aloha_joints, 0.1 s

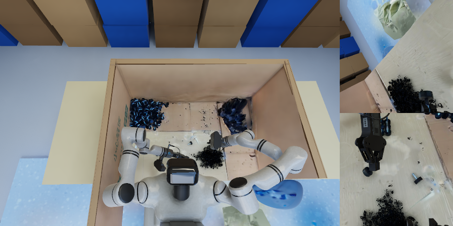R joints 32 53 -145 -104 -84 -44 130, 257 -225 111, 5 34 -94, 99 -14 0, 31. L joints -83 -107 42 -78 89 51 121, 186 -82 66, -12 -81 -58, 49 45 -74, 4. Camera 40 57 1237, 37 -2 -93, -1 -100 2
[-1.442, -1.871, 0.741, -1.357, 1.550, 0.893, 2.117, 0.07, 0.560, 0.933, -2.536, -1.815, -1.467, -0.765, 2.261, 0.51]

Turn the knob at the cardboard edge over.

[-1.409, -1.858, 0.767, -1.312, 1.597, 0.942, 1.676, 0.00, 0.560, 0.933, -2.536, -1.815, -1.467, -0.765, 2.261, 0.52]
